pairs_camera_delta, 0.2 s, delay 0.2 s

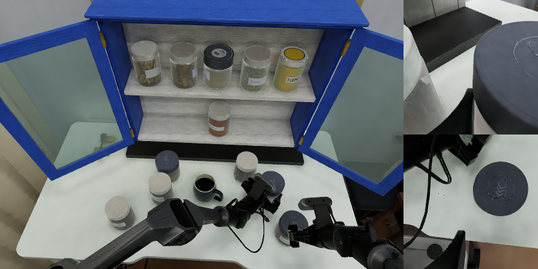R 297 271 762, -3 27 96, 100 -5 5, 99. L 244 195 997, 66 -26 70, 69 58 -43, 85. Camera 965, 0 -62 -79

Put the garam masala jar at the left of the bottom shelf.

R: position x=+0 y=+0 z=+0 rotation rx=+0.0 ry=+0.1 rz=+0.1 | L: position x=+5 y=-48 z=-61 rotation rx=+0.1 ry=+1.1 rz=-0.3 grip=-23
